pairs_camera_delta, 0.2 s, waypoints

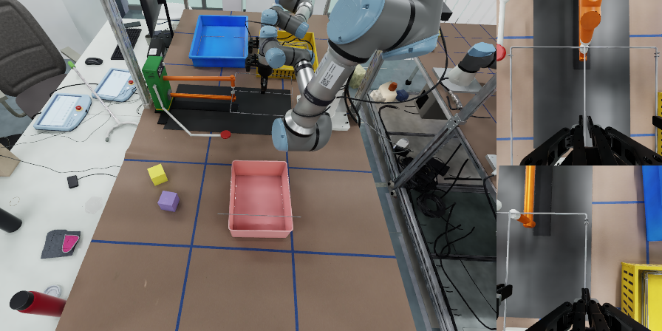R 92 -524 1444, -3 58 81, 6 -81 58, 4. L 79 -396 1347, -3 57 82, 6 -82 58, 15. Camera 1007, 2 -58 -82

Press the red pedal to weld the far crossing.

R: position x=+0 y=+0 z=+0 rotation rx=+0.0 ry=+0.0 rz=+0.1 grip=-4 | L: position x=-14 y=+0 z=-33 rotation rx=+0.1 ry=+0.0 rz=+0.0
